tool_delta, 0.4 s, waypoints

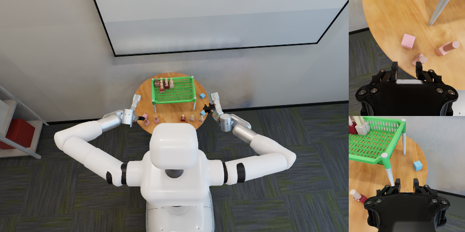R 199 1156 704, -24 56 79, 96 0 29, 23. L -257 1213 648, 8 88 46, 98 0 -18, 29. Camera 1340, -2 88 48, 100 2 0

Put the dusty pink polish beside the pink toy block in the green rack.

R500500499500500500501 L486531514520540473501
